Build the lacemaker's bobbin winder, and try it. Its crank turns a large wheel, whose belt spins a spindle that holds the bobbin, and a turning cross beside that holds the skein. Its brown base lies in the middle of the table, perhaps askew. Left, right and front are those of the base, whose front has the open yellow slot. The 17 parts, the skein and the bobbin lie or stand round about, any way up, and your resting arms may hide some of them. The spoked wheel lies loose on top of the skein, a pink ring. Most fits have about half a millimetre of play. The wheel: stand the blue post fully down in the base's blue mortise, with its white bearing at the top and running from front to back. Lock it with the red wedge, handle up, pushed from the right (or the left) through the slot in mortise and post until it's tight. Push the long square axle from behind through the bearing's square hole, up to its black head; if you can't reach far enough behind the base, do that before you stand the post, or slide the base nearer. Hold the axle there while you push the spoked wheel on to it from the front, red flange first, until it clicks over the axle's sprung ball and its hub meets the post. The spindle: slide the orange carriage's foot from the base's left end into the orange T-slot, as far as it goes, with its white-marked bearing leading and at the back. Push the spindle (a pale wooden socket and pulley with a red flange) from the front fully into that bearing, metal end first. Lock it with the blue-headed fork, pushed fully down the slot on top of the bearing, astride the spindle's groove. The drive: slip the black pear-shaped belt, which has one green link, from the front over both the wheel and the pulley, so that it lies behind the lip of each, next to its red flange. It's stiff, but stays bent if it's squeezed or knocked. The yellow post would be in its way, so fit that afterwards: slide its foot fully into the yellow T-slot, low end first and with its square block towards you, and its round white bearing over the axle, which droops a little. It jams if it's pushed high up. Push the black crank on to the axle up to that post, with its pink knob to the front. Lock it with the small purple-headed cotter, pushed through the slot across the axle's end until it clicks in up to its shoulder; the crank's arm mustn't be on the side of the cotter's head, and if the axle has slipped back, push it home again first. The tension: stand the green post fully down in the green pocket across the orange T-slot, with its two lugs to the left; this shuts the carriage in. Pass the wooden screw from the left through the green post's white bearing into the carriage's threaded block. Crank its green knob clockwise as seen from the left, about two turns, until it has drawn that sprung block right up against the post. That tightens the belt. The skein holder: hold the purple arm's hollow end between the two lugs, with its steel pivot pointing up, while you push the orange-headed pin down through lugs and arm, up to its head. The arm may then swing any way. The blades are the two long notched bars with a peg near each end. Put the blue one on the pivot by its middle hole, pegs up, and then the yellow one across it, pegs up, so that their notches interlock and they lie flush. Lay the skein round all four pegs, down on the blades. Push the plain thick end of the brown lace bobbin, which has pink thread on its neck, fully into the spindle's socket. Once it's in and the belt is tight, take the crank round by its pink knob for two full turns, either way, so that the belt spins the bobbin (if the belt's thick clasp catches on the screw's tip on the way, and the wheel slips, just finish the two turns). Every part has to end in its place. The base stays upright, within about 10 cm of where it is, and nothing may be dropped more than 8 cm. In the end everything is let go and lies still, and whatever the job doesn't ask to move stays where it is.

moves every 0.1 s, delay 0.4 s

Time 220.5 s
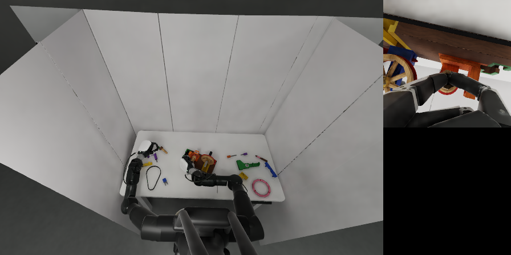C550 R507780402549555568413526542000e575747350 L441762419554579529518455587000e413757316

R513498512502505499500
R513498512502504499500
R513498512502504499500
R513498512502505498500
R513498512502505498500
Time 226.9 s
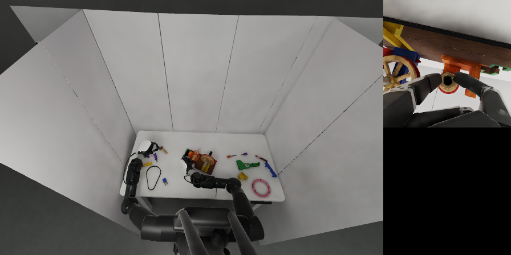C550 R505780399549555568413526542023e574752346 L441762419554579529518455587000e413757316

R451503467495471507500
R450502467495471507500
R451503469496472507500
R451503469496472507500e477482512
R459507475497476505500e474483511
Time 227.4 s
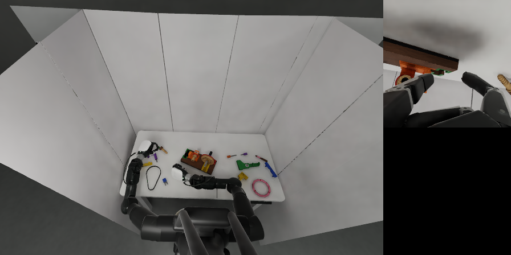C550 R484782385511564576401516501036e574751347 L441762419554579529518455587000e413757316

R465508483500480503500
R477515491500488502500
R486520495500494501500
R493518499
R497513499e493500499
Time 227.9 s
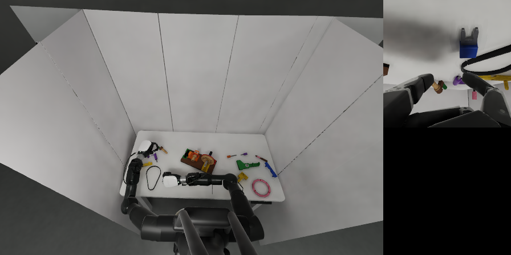C550 R462784371468568566411502455036e567746351 L441762419554579529518455587000e413757316

R498506499e496498501
R498502498
R498499499
R498498499
R498499499
